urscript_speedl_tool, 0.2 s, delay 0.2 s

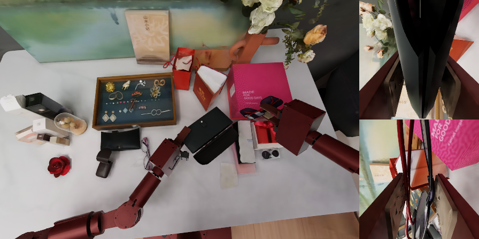R 273 475 195, -44 52 73, 20 85 -49, 22. L 19 503 126, 57 10 82, 6 99 -16, 25. Camera 683, 0 95 33, 100 0 0

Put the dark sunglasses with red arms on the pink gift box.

speedl(in_tool([0.154, -0.058, 0.136, -0.66, 0.32, 0.19]), a=5) # right
rq_move(195) # right
speedl(in_tool([-0.002, 0.021, -0.043, -0.43, 0.51, -0.52]), a=5) # left
rq_move(209) # left
